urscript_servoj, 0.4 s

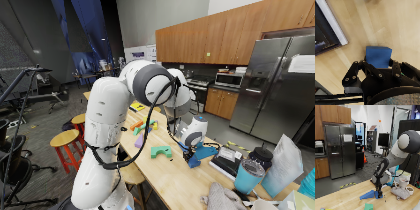R joints -44 21 11 -138 -5 157 -78, 413 -252 23, -1 4 -100, -75 66 3, 72. Camera -103 -315 688, 77 47 -44, 50 -86 -5
servoj([-0.7600, 0.3598, 0.1857, -2.4063, -0.0933, 2.7466, -1.3576])
rq_move(48)

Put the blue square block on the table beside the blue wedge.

servoj([-0.7234, 0.3882, 0.1488, -2.3946, -0.1337, 2.7922, -1.3117])
rq_move(164)
